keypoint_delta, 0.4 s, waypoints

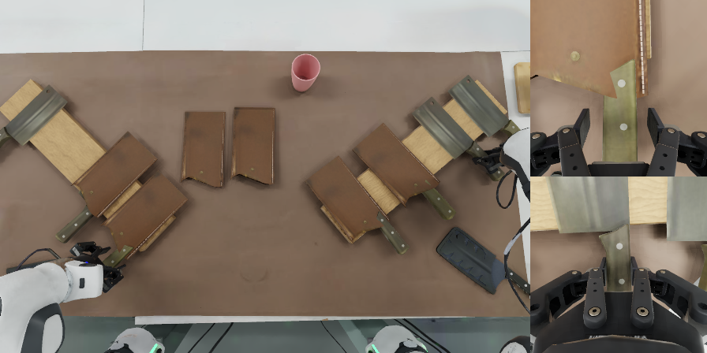R 625 827 154, -8 99 11, 81 0 58, 32. L -418 817 -131, 8 99 7, 68 -1 -73, 63. Camera 860, 0 99 12, 100 0 0

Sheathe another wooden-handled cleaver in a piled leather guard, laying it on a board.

R500486500525500518475500482 L495475500503500497497500503
